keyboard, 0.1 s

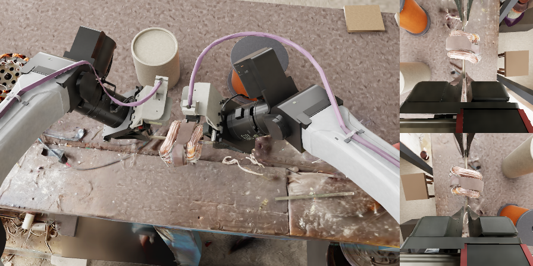R 30 726 328, -67 73 12, 13 -5 99, 10. L -103 731 346, 69 73 -5, -11 5 -99, 6. Camera 845, 0 90 43, 100 0 0

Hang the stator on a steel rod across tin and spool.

R> d3 r4 w10 i1 x10 L> d3 r5 w10 i1 x6
